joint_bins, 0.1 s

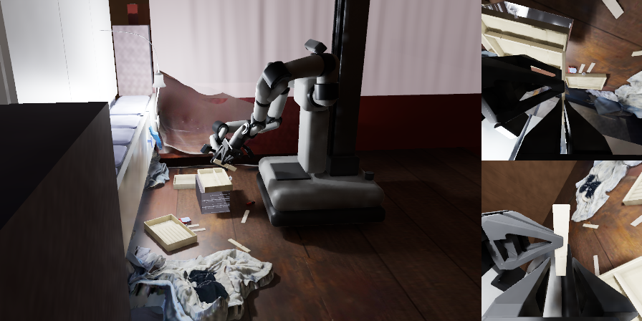R joints -6 30 -19 -109 26 64 -77, 358 -3 231, -27 94 -23, 55 -4 -83, 36. L joints -89 27 -116 -115 -34 35 -38, 382 19 256, 54 -5 -84, -24 95 -22, 2. Camera 514 1790 913, -11 -93 -34, -99 12 0

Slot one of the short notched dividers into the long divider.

126 131 129 130 128 126 125 107 128 128 128 128 128 128 128 1
